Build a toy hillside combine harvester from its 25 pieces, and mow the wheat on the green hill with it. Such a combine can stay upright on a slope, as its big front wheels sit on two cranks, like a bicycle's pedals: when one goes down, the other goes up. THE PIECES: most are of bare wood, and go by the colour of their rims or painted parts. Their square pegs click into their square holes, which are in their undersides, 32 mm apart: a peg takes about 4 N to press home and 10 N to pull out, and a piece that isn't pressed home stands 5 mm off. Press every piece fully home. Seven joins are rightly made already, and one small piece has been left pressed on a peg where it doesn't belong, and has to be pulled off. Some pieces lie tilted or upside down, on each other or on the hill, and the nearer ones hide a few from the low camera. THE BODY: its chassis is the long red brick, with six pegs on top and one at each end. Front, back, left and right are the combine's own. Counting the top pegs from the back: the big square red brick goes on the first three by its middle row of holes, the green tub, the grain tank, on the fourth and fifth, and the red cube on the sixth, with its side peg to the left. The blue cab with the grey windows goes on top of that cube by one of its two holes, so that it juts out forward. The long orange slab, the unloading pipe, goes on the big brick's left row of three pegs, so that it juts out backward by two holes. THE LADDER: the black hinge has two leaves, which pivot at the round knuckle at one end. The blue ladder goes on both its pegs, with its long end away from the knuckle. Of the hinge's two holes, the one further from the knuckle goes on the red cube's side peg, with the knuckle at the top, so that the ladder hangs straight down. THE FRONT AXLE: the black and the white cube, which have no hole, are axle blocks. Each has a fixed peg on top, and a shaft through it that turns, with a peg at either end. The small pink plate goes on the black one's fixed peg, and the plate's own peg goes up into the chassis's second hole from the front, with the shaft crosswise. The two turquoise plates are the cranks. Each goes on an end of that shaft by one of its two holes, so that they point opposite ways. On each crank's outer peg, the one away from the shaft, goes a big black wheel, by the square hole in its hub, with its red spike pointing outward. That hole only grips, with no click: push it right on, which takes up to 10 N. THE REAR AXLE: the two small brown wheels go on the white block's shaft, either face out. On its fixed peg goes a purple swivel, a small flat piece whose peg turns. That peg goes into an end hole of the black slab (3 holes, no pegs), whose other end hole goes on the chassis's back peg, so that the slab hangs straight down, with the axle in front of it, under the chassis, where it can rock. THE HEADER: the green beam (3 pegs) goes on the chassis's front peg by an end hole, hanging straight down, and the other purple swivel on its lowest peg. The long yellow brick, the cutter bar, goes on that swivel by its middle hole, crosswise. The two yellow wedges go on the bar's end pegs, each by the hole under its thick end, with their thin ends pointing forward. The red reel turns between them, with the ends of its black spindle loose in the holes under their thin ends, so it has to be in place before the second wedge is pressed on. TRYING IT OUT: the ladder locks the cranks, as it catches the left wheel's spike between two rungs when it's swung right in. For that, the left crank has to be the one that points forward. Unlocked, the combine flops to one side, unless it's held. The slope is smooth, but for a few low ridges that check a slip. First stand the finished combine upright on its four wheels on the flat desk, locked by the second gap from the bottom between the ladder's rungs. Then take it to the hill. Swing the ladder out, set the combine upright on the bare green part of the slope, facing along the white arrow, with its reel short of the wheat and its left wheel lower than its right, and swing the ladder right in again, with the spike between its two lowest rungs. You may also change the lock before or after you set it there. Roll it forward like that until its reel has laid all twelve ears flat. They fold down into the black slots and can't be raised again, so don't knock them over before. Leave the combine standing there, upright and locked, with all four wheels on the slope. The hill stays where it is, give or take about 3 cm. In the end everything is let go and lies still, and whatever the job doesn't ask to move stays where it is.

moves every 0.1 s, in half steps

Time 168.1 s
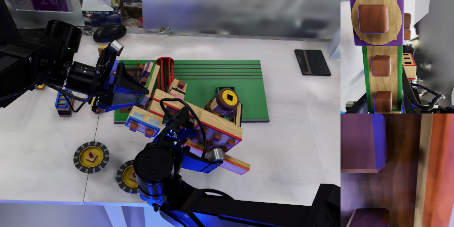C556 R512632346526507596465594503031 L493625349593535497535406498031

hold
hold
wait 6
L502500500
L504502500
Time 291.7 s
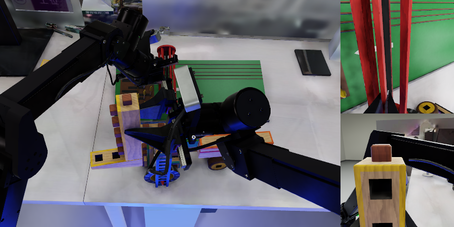C556 R486604319404482481480500598031 L502649382555579528584447487004

L467402482521508485497
L462394477527510482497
L457386463533514480497
L453384455537514479497
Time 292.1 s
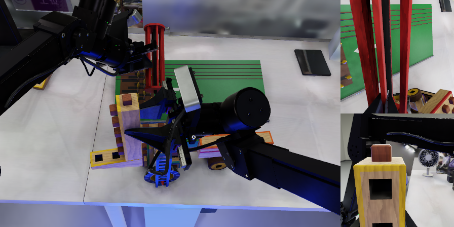C556 R486604319404482481480500598031 L493629376565566538576441473004

L450390443541514481497
L449398435543514483497
L449410423545516487497
L450418413547516487497
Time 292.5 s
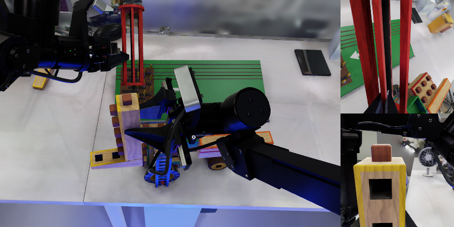C556 R486604319404482481480500598031 L482610362574548548567444453004

L451432405549516489497
L455442403551514490497
L461460398552514494497
L465474396552514496497
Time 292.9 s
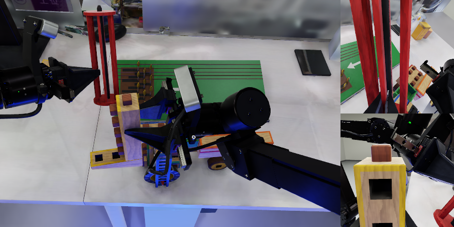C556 R486604319404482481480500598031 L472601341580527554560458432004

L471492398552514500497
L477504401552512502497
L484518415548512503497
L489526427544510503497
